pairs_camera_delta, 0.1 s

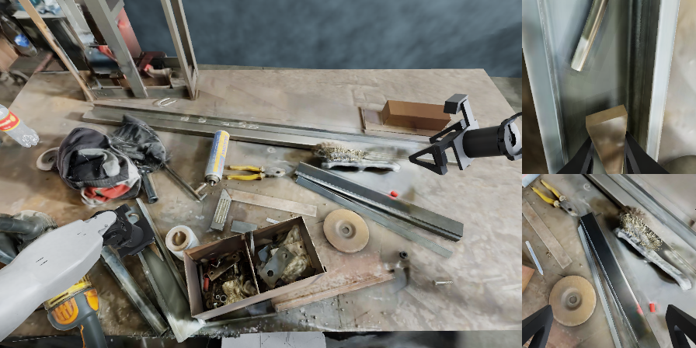R 383 -58 601, -45 3 89, 78 -48 41, 89. L -345 207 788, 6 39 92, 81 -55 19, 23. Base. Head 0 58. Camera 807, 0 -53 -85

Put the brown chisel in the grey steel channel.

R: position x=+22 y=+9 z=-11 rotation rx=-1.2 ry=-2.0 rz=-7.1 grip=-5 | L: position x=-1 y=-1 z=+1 rotation rx=+0.1 ry=+0.0 rz=-0.1 grip=-23 | base forward=+0 left=+0 turn_left=+0.0 | head pan=+0.0 tilt=+0.1
